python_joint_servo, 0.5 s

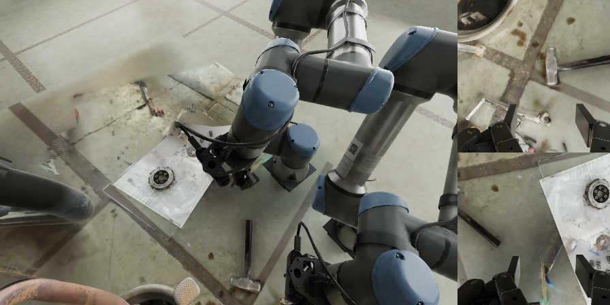R joints -56 -57 -115 -97 77 31, 323 -179 417, 14 -18 -97, 3 -98 19, 57. L joints -64 -58 -135 -65 74 76, 365 118 304, 30 -16 -94, -77 -62 -14, 60. Camera 472 21 941, -32 -41 -86, -79 61 0
right.servo_j([-0.972, -0.996, -2.006, -1.697, 1.344, 0.536])
right.gripper.move(0.057)
left.servo_j([-1.110, -1.010, -2.357, -1.138, 1.292, 1.327])
left.gripper.move(0.060)

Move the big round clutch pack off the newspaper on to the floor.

right.servo_j([-1.485, -1.322, -2.014, -1.372, 1.471, -0.019])
right.gripper.move(0.058)
left.servo_j([-1.352, -1.301, -2.398, -0.945, 1.429, 1.936])
